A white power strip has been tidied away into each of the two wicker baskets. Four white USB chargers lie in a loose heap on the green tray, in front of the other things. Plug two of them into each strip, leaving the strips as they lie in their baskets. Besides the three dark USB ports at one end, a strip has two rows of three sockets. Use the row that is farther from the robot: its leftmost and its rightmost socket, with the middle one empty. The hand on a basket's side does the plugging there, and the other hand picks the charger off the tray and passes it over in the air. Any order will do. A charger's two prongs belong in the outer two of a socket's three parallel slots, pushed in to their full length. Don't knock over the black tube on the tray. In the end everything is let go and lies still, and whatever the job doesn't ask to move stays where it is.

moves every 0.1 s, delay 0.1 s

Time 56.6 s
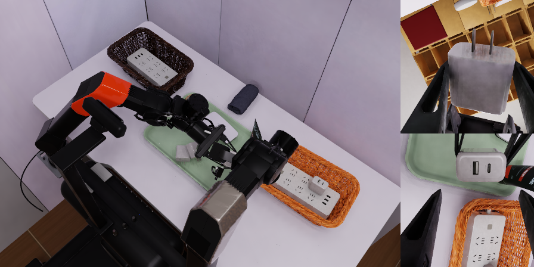C557 R527726378474577558543455578062 L525740387574544449566462564049

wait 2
L502493494
L502486489499501499490
L502488490
L503491492
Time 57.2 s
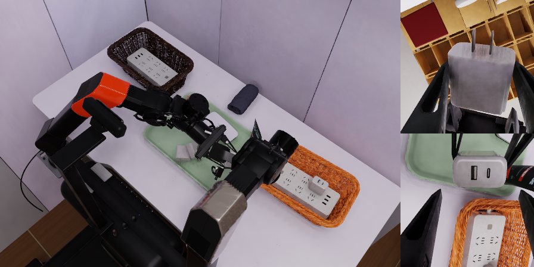C557 R527726378474577558543455578062 L525736384574542448567462564049

L504493493
L503494494
L503495495
L503496496
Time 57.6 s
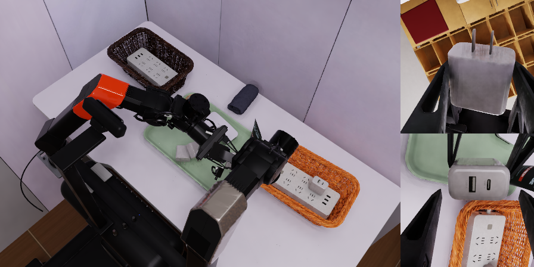C557 R527726378474577558543455578062 L526733381574543448567462564049

L503495495
L502498497
L503498497
L503497497
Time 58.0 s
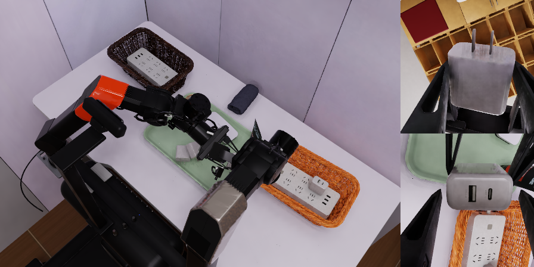C557 R527726378474577558543455578062 L526731380574543448567462564049

L503496496
L502498497
hold
L501502500
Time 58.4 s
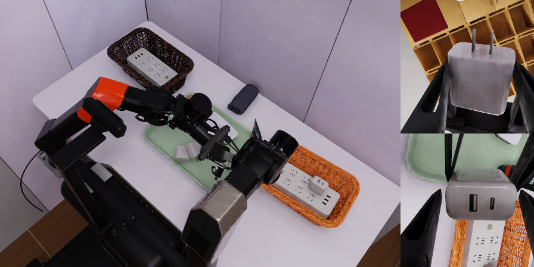C557 R527726378474577558543455578062 L527730379574542447567462564049

R500500500500500500460
R500500500500500500460
R500500500501500500460
R500500500501500500460
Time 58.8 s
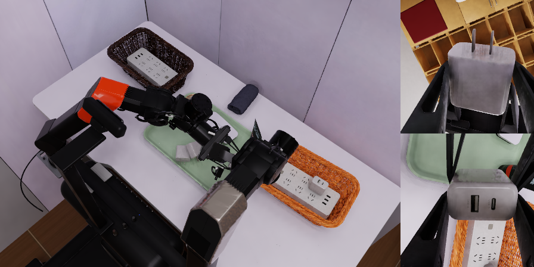C557 R527726378474577558543455579048 L527730379574543448567462564049

R500500500500500500460
R500500501500500500460
R500500500
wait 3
L500500500499500500518
